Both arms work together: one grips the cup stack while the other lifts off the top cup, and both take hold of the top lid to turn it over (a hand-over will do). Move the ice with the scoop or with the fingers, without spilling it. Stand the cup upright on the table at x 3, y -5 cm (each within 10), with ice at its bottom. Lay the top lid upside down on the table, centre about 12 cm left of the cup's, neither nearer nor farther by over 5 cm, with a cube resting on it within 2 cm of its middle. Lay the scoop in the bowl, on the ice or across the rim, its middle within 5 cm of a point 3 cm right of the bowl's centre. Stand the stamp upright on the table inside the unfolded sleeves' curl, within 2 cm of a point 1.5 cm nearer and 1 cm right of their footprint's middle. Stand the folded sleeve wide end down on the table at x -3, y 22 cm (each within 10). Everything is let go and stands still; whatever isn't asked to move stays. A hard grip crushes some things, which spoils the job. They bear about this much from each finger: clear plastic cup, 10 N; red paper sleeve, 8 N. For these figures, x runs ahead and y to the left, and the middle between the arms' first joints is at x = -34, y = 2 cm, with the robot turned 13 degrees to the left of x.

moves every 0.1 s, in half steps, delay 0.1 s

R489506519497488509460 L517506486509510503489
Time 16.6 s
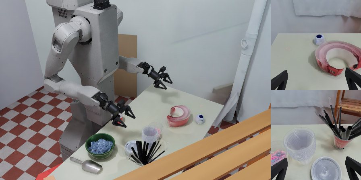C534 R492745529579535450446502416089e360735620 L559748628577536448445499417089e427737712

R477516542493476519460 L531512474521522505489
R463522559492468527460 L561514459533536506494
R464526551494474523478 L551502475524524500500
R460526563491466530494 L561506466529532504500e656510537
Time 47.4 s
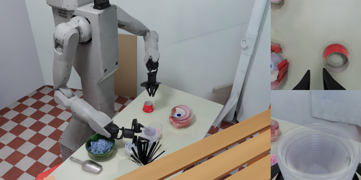C534 R521768526599512499499500400089e384744597 L527757608498595469424518562020e528707733

R501500497500502500492 L490452292499562498500e558536278
R501500497500502500492 L492446281499564498500e556520262
R499498498500500500495 L492446274501568497500e551504251
L488446267501570497500e545486241
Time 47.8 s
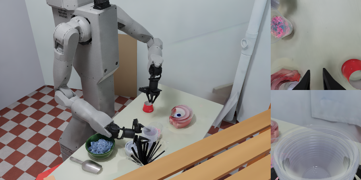C534 R521768526599511498498500400083e385745597 L525754582487595471444517581020e535712705

L484446262501574497500e535470233
L484444255501578497500e526452224
L481466286501566497500e511454259
L477488315501554497500e498460294
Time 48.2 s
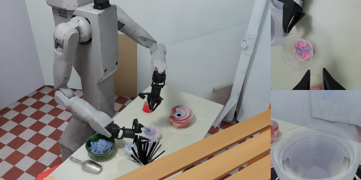C534 R521768526599511498498500400083e385745597 L524751561481595475464517592020e538712682

L475506360501540497500e493470346
L477518405502524499500e489480394
L484510448500512500500e492490445
L493500483
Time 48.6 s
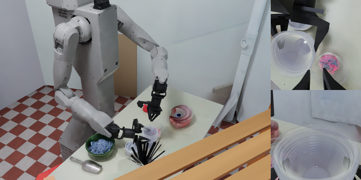C534 R521768526599511498498500400083e385745597 L520752540477595480484517597020e538708660

L505502504
L510504508
L508502504
L504502502
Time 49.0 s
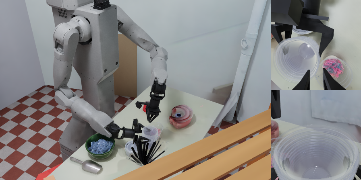C534 R521768526599511498498500400083e385745597 L519752539477595480485517597020e537708658

hold
hold
L495512496
L489526491
L487530492
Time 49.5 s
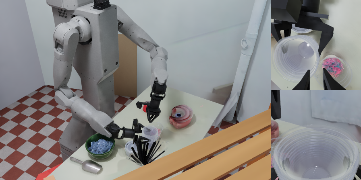C534 R521768526599511498498500400083e385745597 L520754539477595480484517597020e537708658

L487532495
L488516493
L493504493
L495500496
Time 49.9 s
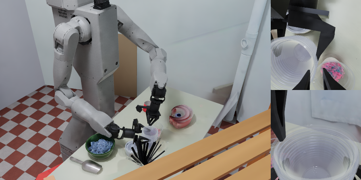C534 R521768526599511498498500400083e385745597 L519758539477595481484516597020e536709658

L496500498
L498498497
hold
hold
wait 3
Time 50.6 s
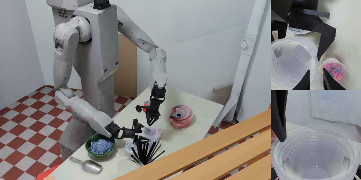C534 R521768526599511498498500400083e385745597 L519758538477595480484516597020e536709657

hold
L496498498
L492498496
L488498493
L487498495
L492498498502498499486
L497500499502498499486
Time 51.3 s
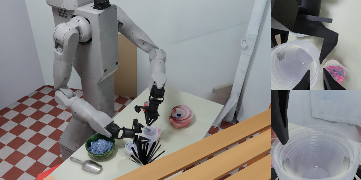C534 R521768526599511498498500400083e385745597 L517758537477595480484516597015e535709657

hold
L499502503500500500505
L499500503500500500505
L502502503500500500505
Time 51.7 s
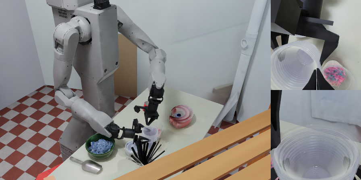C534 R521768526599511498498500400083e385745597 L517758537477595480484516597001e535710656

L501500502500500500505
L500500500500500500505
L500500500500500500505
L500500500500500500505
L500500500500500500515
L498500501500500500515
L498500501500500500508
hold
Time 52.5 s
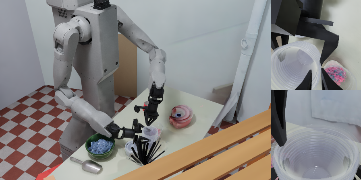C534 R521768526599511498498500400083e385745597 L517757537477595480484517597016e535710656

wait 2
L500504500
L502508499
L500506500500500500491
L500502500500500500491
hold
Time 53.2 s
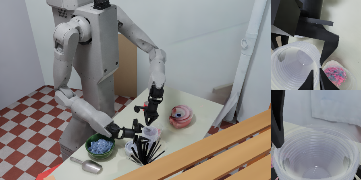C534 R521768526599511498498500400083e385745597 L517758537477595480484516597003e535710656

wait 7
L500488500
L500478500
L504464499
L507452500
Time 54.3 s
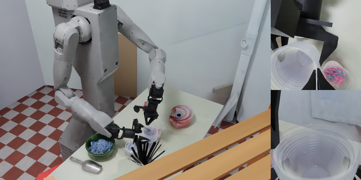C534 R521768527599511498498500400083e385745597 L516757537477595480484516597003e535709656

L508462497
L505482497
L500496500
hold
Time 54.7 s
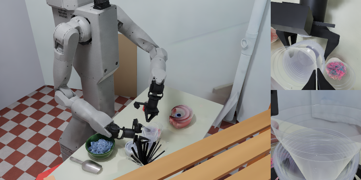C534 R521768527599511498498500400083e385745597 L517750536478595479485518597003e537707655

hold
hold
hold
hold
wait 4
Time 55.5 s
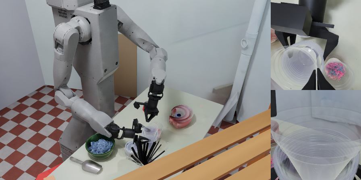C534 R521768527599511498498500400083e385745597 L516750536477595479485517597003e537707655

hold
hold
hold
hold
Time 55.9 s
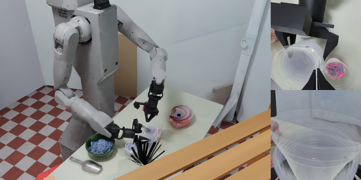C534 R521768527599511498498500400082e385745597 L516750536477595479484517597003e537707655

hold
hold
hold
L503478501
L506460501
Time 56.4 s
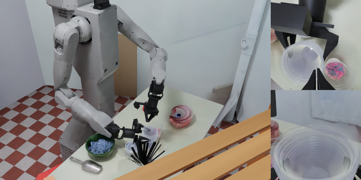C534 R521768527599511498498500400082e385745597 L516750536477595480484517597003e537707655

L509440499
L516424494
L517422496
L515426497e535450495
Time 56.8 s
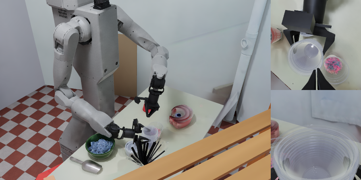C534 R521768527599511498498500400082e385745597 L517739536476595481484516597003e539703654

L509458499e528462498
L513480498
L509496499
L499506503
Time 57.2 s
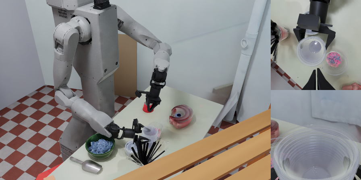C534 R521768527599511498498500400082e385745597 L518731536477595480485517597003e544698653

L501504502
hold
hold
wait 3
L499518503500500500514
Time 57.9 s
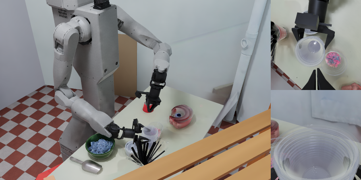C534 R521768527599511498498500400082e385745597 L519732536477595480484517597003e543698654

L498534504500500500514
L495562511501502502508
L495582513
L493582512e491520516
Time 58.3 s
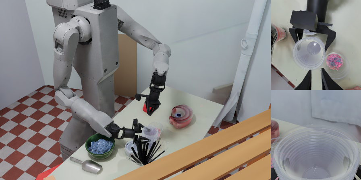C534 R521768527599511498498500400082e385745597 L518741537477595479485518597016e542701655

L491572508e491516511
L490552499
L492536491
L490530492
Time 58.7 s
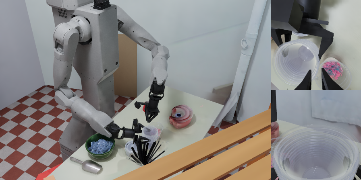C534 R521768527599511498498500400082e385745597 L518753538477595480484517597016e540704657

L490524492
L486520493
L488518493
L492510496
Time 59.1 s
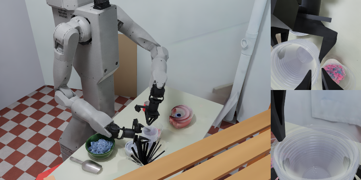C534 R521768527599511498498500400082e385745597 L518758537477595480484516597016e539706657

L493504497
L493500497
L493498497
L495500496
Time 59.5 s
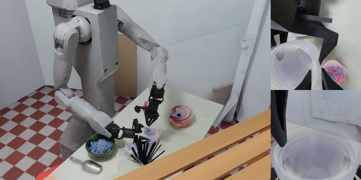C534 R521768527599511498498500400082e385745597 L517758537477595480484516597016e538706657

hold
hold
hold
hold
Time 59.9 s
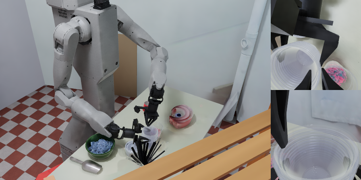C534 R521768527599511498498500400082e385745597 L517758537477595480484516597016e538706656

L501500502500500500490
L501500502500500500490
hold
hold
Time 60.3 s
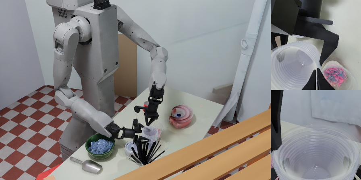C534 R521768527599511498498500400082e385745597 L517758537477595480484516597002e538706656

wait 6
L499488498
L500478500
L500482500
L500488500
L500494500
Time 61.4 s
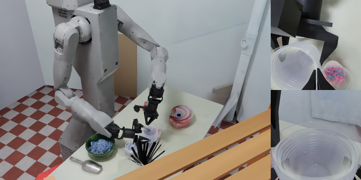C534 R521768527599511498498500400082e385745597 L516757537477595480484517597002e538706656

hold
L500496500
L500496500
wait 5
L502478499
L504456499
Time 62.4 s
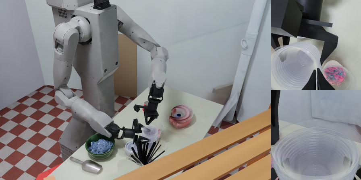C534 R521768527599511498498500400082e385745597 L516756537477595481485516597002e538705656

L505464497
L507484496
L504504502
L502510503
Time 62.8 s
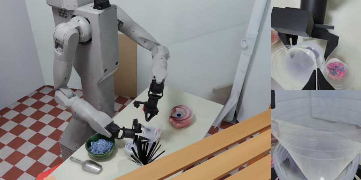C534 R521768527599511498498500400082e385745597 L516749536476595479486518597002e540703655

L502508503
L504506502
hold
hold
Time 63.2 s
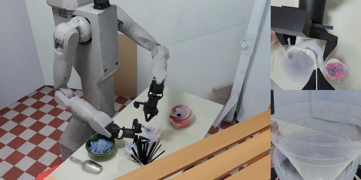C534 R521768527599511498498500400082e385745597 L516750536476595480485517597002e540703655

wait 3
L503480501
L506460501
L512440499
L514420495
R502500499500500500508 L513414494
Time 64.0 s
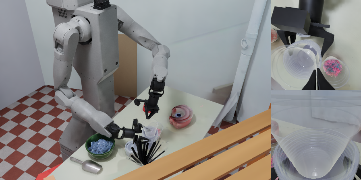C534 R521768527599511498498500400082e385745597 L517744537476595481485516598002e541701655

R500500500500500500508 L509418496
R493498500500500500505 L496450515
R483498500 L484476533e526478528
R468496500 L469488562e529482553
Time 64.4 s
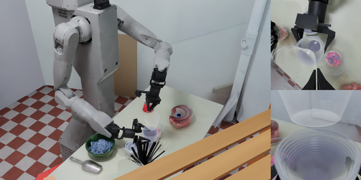C534 R521768527599511498498500400089e384744597 L517730538477595479485517597002e545696656

R454496500 L468486582
R438498501 L462482583
R432498503 L453492585
R417492503 L439510577500498500500
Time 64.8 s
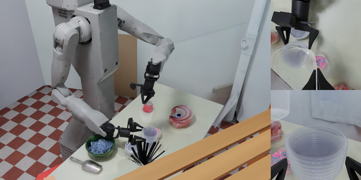C534 R511766526599511498498500400089e376743599 L508728555477595479484517597002e549695668

R405486502 L427522571500496500500e502510549
R401482497494486509500 L411540558500494500500e491520533
R425490495492480513500 L444524531
R428486486490474517500 L438530523498494501500
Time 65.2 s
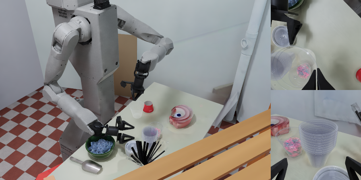C534 R493764527599516506506498400089e363739598 L494734567477595480481516597002e549699676

R445480486492478513500 L460520512
R433478487491474516500 L449538517500498500500
R438488491493478514500 L465530512
R426488490492474517500 L457542512500496500500
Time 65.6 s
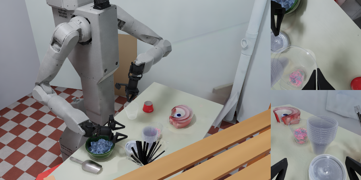C534 R484759525595524520522494403089e353734588 L488740570479595479478516596002e546703678

R437486489493478514500 L468526507e473534506
R426480487490472517500 L476546504e467540512
R440484490492478513500 L482534502
R426482490491472516500 L483554504
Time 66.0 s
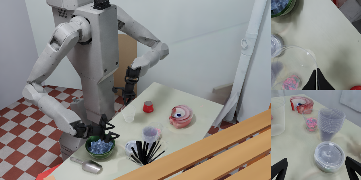C534 R470756523587535534539492408089e343727577 L483748572479595479475516596002e542708680

R440486490493478514500 L490534499
R424484488491472518500 L498550494
R443484490492478513500 L496536498e478524510
R419480487491470518500 L494556499e468532514
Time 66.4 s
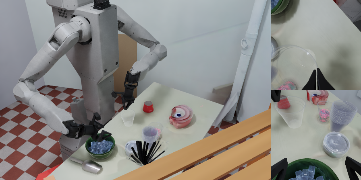C534 R455752520575547547557492418089e333716566 L483759572480596479475516596002e538713682

R392472483487458523500 L493556500
R367468481486450529500e442394421 L492552498
R394472475487462523500e454406432 L496536498
R417482488492468520500e466426450 L497524495
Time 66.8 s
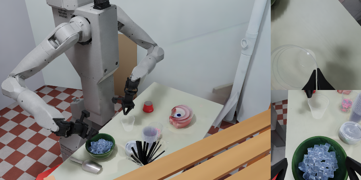C534 R434745516551561560578496438089e326703555 L482769573479596480475515596002e534717685

R456494499496482512500 L497516495
R485502503 L497514495
R498504504 L497508495
L495504496
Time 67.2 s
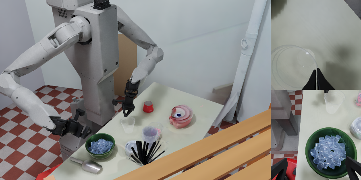C534 R429744516543565563583499444089e323696550 L482771572479595479475516596002e533718685

L496502498
L496502498
hold
hold
hold
